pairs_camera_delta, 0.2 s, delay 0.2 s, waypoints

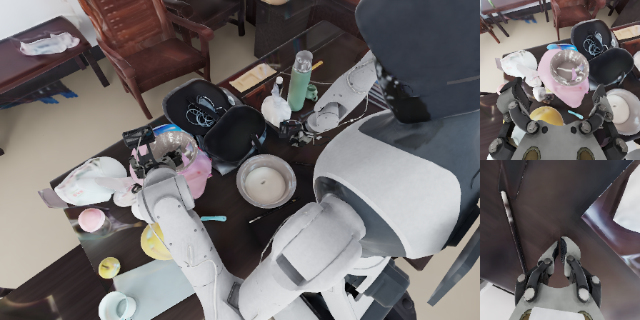R 246 -70 1153, -33 43 84, 13 -86 49, 3. L -238 -13 738, -36 -38 85, 91 -36 22, 121. Camera 982, 0 -50 -87

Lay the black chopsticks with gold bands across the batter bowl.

R: position x=+9 y=+16 z=-51 rotation rx=-0.2 ry=+0.0 rz=+0.2 grip=+23
